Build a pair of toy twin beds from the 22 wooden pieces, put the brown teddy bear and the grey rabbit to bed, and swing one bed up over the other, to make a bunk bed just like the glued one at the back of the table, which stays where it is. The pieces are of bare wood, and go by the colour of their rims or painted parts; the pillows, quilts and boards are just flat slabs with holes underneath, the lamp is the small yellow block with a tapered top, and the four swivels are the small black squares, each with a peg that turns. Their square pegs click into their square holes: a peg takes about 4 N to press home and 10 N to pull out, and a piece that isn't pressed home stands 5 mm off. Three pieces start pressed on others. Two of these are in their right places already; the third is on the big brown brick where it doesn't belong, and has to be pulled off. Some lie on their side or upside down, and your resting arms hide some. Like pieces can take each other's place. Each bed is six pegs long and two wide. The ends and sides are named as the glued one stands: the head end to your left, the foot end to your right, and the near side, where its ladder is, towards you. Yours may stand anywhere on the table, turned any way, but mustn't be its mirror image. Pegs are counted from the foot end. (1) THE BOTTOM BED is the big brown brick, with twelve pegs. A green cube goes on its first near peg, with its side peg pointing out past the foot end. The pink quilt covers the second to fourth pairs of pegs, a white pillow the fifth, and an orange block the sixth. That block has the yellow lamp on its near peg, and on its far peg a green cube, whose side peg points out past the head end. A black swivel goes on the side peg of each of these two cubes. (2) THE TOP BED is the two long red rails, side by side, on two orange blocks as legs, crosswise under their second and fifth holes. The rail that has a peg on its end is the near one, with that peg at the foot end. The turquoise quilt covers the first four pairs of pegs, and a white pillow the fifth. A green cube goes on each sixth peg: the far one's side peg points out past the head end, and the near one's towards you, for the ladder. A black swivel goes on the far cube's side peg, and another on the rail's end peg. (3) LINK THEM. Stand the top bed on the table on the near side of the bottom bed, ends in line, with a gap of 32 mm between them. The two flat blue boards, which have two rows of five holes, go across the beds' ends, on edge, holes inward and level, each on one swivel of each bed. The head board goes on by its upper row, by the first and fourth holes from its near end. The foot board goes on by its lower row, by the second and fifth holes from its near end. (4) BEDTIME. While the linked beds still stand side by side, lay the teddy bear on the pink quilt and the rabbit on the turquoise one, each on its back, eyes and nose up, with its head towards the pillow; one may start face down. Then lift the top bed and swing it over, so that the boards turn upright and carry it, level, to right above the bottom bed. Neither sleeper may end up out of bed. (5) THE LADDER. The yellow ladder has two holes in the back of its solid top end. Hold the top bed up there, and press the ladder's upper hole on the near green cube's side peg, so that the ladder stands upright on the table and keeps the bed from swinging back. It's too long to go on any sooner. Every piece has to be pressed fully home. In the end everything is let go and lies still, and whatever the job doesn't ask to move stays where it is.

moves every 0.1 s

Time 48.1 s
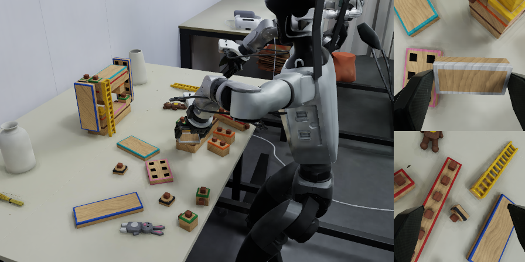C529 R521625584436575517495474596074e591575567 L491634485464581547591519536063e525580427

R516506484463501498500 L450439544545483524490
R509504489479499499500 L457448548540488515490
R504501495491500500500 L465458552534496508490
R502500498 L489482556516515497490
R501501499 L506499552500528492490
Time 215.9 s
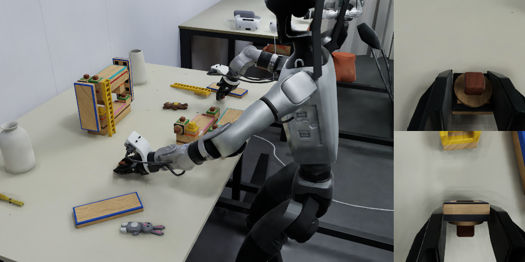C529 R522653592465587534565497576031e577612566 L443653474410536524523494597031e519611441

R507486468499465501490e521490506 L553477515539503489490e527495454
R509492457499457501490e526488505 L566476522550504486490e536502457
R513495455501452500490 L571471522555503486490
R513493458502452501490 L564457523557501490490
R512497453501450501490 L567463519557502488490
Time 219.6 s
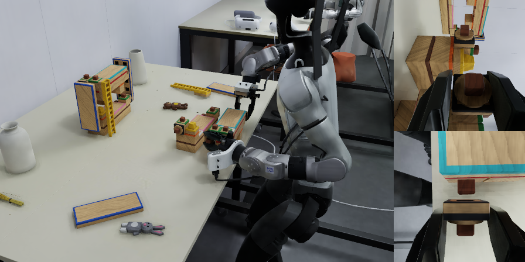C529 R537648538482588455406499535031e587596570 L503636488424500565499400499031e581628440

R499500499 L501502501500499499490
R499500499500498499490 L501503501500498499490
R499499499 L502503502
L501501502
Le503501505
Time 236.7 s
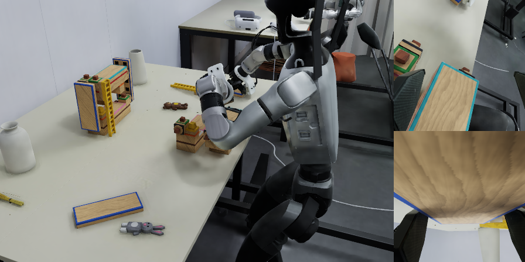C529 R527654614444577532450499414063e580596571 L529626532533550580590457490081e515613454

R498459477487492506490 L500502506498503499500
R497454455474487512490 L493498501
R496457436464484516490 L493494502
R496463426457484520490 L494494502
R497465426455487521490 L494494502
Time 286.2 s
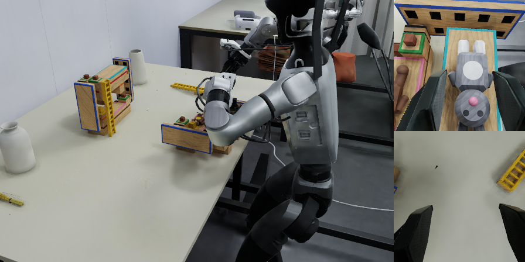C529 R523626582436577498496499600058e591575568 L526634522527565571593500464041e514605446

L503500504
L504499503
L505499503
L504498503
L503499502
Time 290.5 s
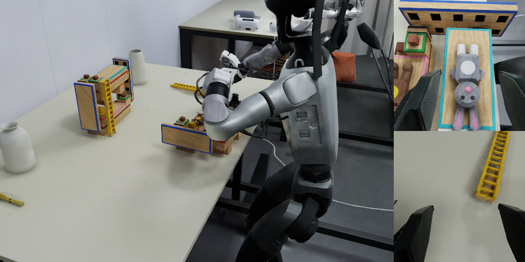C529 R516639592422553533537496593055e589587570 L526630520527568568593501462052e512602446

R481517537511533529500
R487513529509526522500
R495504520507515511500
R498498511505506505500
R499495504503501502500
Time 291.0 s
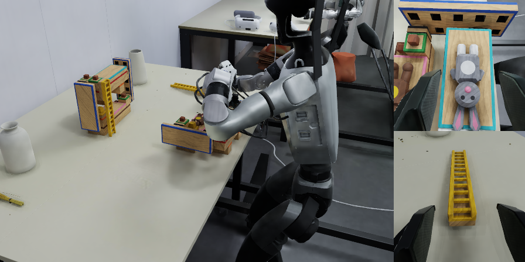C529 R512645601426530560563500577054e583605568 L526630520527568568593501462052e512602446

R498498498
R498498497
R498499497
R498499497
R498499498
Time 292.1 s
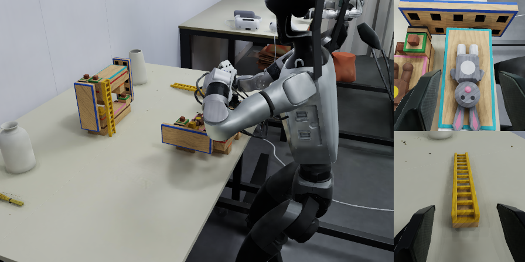C529 R512644601425529560563501578054e583606568 L525630520527568568593500463052e514601444

R495511504 L482493483504483492500
R492517507 L467490466506469488500
R492520509 L458486455507461487500
R494518509 L455486446505458491500
R497514508 L456486446503460495500
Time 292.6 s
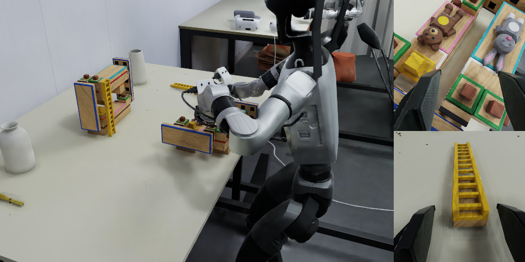C529 R508652603426529560563501578054e578612565 L509629499498565576597484516052e527598425

R499507506 L463487451500467499500
R499505503 L467488454498472501500
R499502501 L466487450494474505500e526491487
R499502500 L463487444490475508500e521506490
R499501499499499500460 L465488448487482514500
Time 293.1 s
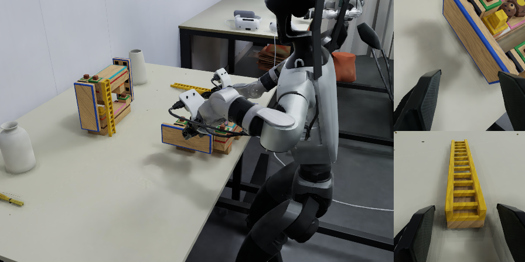C529 R508653604426529561563500577047e577613564 L495628476467571563582488557052e541591416

R499501499499499500460 L471495453483489516500
R499500499499499500460 L486495489490507525500
R499500500499500500469 L500495521495523532500
R500500501500500499469 L509493544499534537500
R500500500500500500469 L514495551499538538500
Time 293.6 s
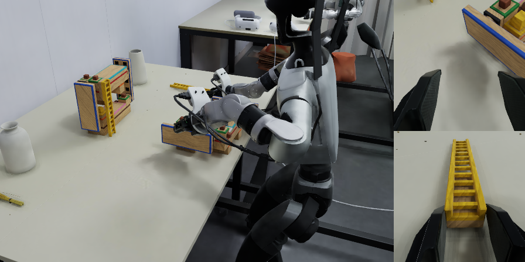C529 R508653603425529560562500578031e577613565 L491624478451557566587529540052e544596415

L517495554500540538500
L519496555501540538500
R500495500 L521500554500540537500
R500489500 L523504552499539535500
R500474488504492498490 L524508551498539534500
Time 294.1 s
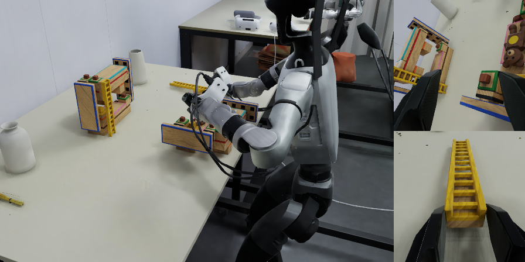C529 R508650603424529559561500579031e578610566 L496616504472528592563578496052e534604421

R500464476507484496490 L523509550497538535500
R497460453514470493490 L519511540496531529500
R494463435518461491490 L515513529495525523500
R495466426524457491490 L510513513496514512500
R496466425527458493490 L506510504497507505500
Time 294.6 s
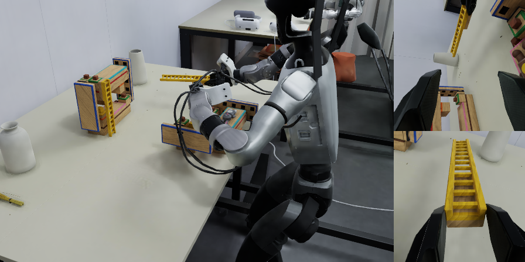C529 R507632584407526527519472594031e586594571 L502617519499524597524594477052e523611433

R496471422530459496490 L504507499
R497473425533461499490 L503504500
R498480423536463503490 L503503500
R499482424538465507490 L503502500
R499487424539469512490 L502501500
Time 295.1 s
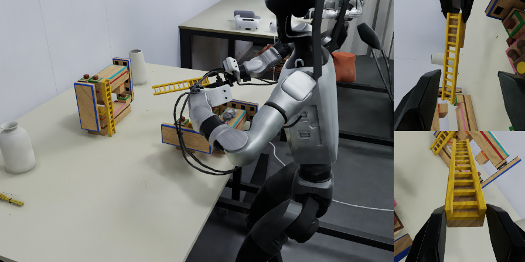C529 R505620551404521483473429565031e586587571 L502618519500526597524594475052e523611433

R499491423539471516490 L502501500
R499497438531478517490e486529501
R499500454525484516490e488529499
R499499476514492510490
R498495491508497507490
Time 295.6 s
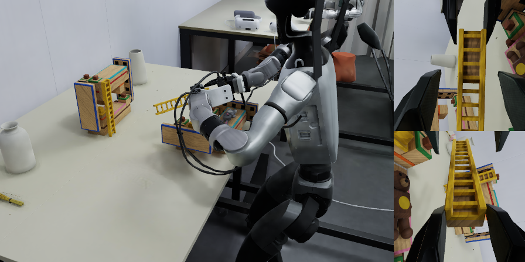C529 R505620529408513464476407527031e581596571 L503618519500526597524594475052e523611433

R500497498503499502490
R500498498
R501498497
R500498498
R500498498
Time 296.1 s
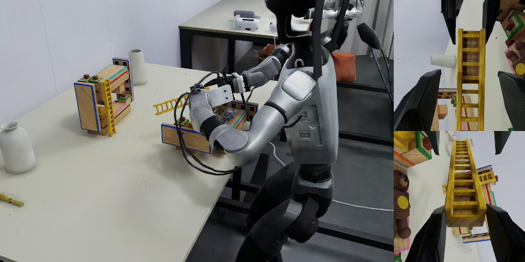C529 R505619529408513463477406525031e581596571 L503618519500526597524594475052e523611434

hold
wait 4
L500503506
L500505512501500499500
L499507520
L498508524
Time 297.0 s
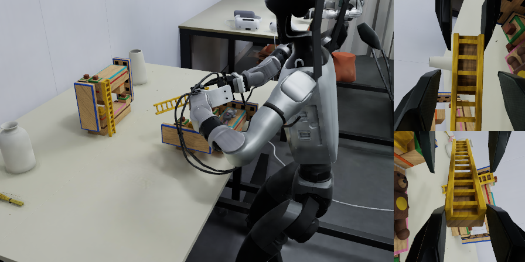C529 R505619528408512463477406525031e581596571 L503620523501525597525594475052e523613437

L497506520
L498505515
L498502509
L499500507
L499498504
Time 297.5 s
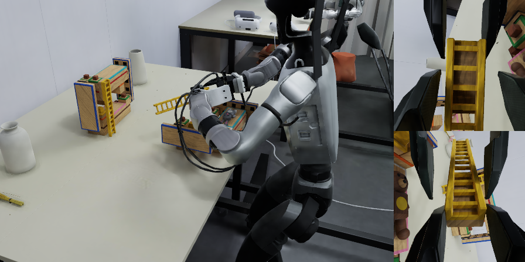C529 R505619528408512463477406525031e581596571 L503623528501526597525593475052e521615441

L499497503
L499497502501501500460
L500497502501501500460
L501497502501501500463
R500498500 L501499501501500500470
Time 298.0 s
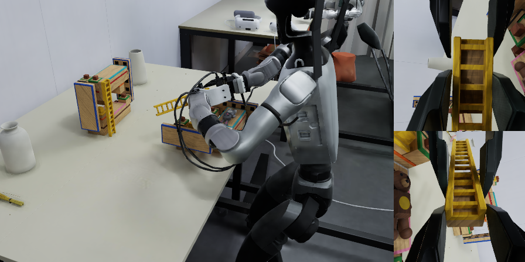C529 R505620528408513463476406525031e581596571 L502622529501525597525594475032e521615442

L501499501501500500470
L501499501500500500470
hold
hold
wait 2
R500499500499500501514
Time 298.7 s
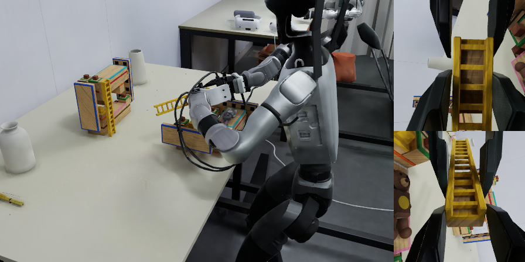C529 R505619528408513463477406525031e581596571 L503622529500525597525594475032e521615442

R500499500499500501513
R500500499500500500511
R500504500
R500504501
R500503501
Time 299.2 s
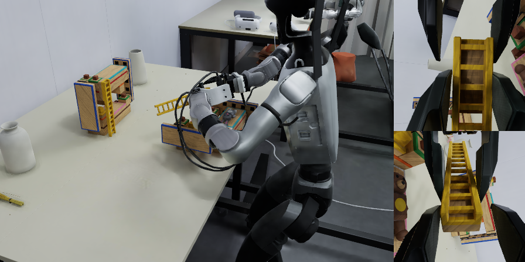C529 R505619528408512463478406526042e581596571 L503622529501525597525594475032e521615442

R500502501
hold
hold
R505501502
R511500504
R520498507 L498487490507496496490
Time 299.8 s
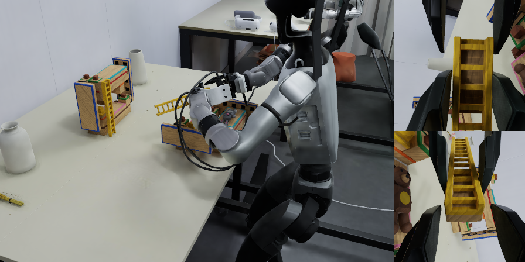C529 R507619530408513464477406525043e583594571 L503622529501525597526594476032e522616440

R526495507 L496474482513493492490
R524495506 L494456464527485484490
R519494502 L492443452537480479490
R510496499 L489445442543476476490
R505499498 L488449440546475477490
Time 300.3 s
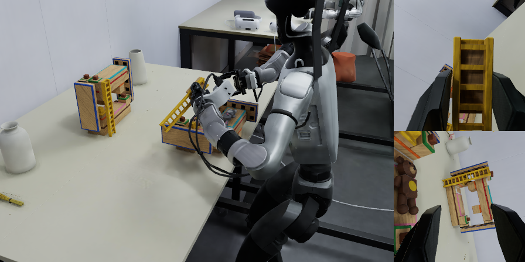C529 R515618533408512464478406525043e589586570 L499606510474486596552581526032e537618428

R502501498 L488465438547474477490
R502502499 L489477437547474477490
R502502499 L490495436546475477490
R502502500 L491510436544476476490
L493522448536480479490
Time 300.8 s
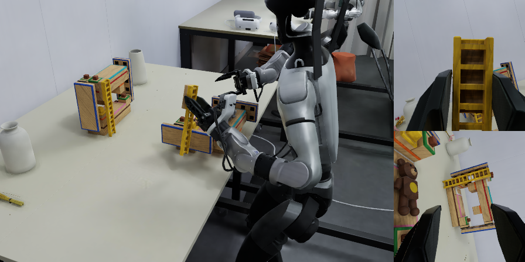C529 R515618533408512463478406525043e589586570 L493602481430450550547520586032e559625427

L496526461527486483490
L500519481514493491490
L502511493506498495490
L503505501
L503505502
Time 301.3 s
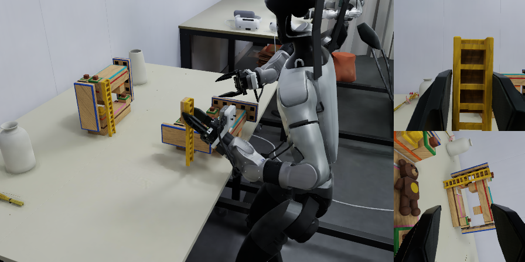C529 R515618533408512463477406525043e589586570 L491606473421449534539500592032e565628431

L504505503
L504505503
L503503503
L502501502
hold
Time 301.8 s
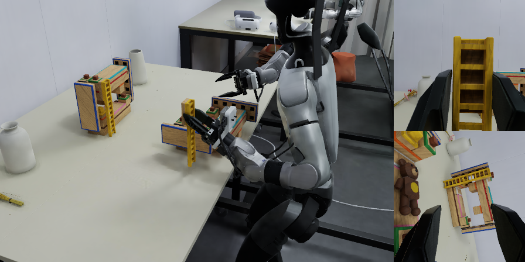C529 R515618533408512463477406525043e589586570 L492607473420451534540499592032e565628431

hold
hold
hold
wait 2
R491490503499504498500
R482480507498508496500
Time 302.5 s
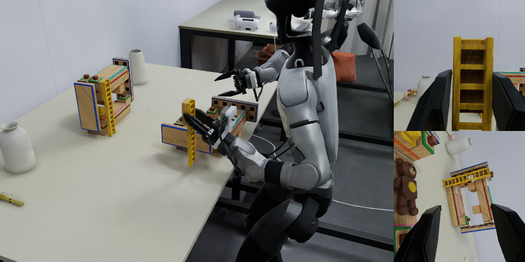C529 R514616533407513465477406525043e588586570 L492607474420451534540499592032e565628431

R470471510493515489500
R465469511490520484500
R469479504486520475500
R477492501485518467500
R493512491485512456500
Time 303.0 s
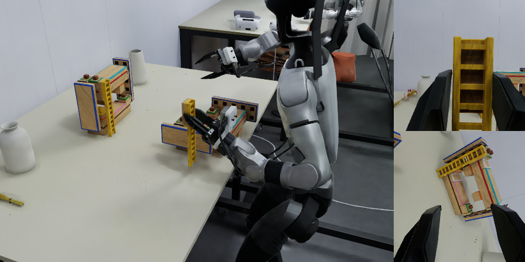C529 R499604533408535482461421546043e573586570 L492607474420451534540499592032e565628431

R504524483485507450500
R522539474488500445500
R534546468491494445500
R546552465495489449538
R552553465499487454538
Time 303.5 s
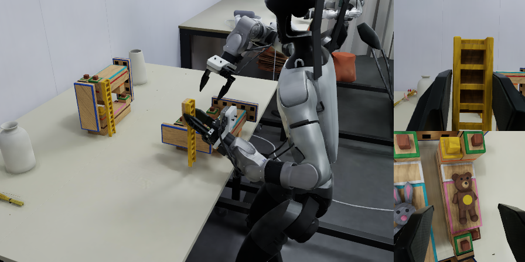C529 R510622519458586471416476548065e553583563 L492607474420451534540499592032e565628431

R546544473501489466524e480501485
R536532480502492477506e486499488
R520517490501496488500
R509507493499498494500
R501499497
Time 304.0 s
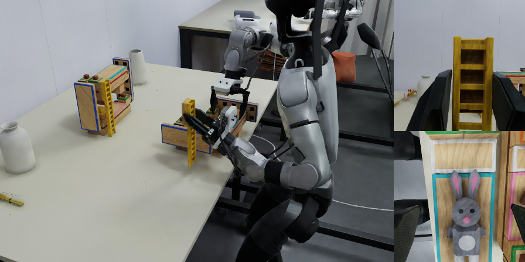C529 R521633513486595471408498540080e547585559 L492607474420451534540499592032e565628431

R499497497
R499497497
R499497497
R499497497
R499497498
